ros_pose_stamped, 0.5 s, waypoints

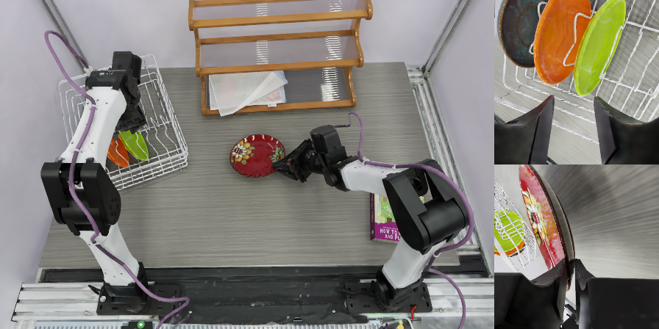R 346 -54 63, 51 57 -64, -43 -47 -77, 6. L 396 355 178, 30 46 -84, 61 -77 -21, 42. Camera -154 5 958, 49 3 -87, 0 -100 -4
right_pose: {position: {x: 0.3457, y: -0.0541, z: 0.0628}, orientation: {x: -0.845, y: 0.325, z: -0.151, w: 0.397}}
right_gripper: {position: 0.0062}
left_pose: {position: {x: 0.3957, y: 0.3551, z: 0.1784}, orientation: {x: -0.914, y: -0.287, z: -0.219, w: 0.182}}
left_gripper: {position: 0.0421}

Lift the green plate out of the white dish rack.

right_pose: {position: {x: 0.3440, y: -0.0540, z: 0.0619}, orientation: {x: -0.846, y: 0.324, z: -0.148, w: 0.397}}
right_gripper: {position: 0.0000}
left_pose: {position: {x: 0.3933, y: 0.3558, z: 0.1751}, orientation: {x: -0.916, y: -0.286, z: -0.212, w: 0.186}}
left_gripper: {position: 0.0420}
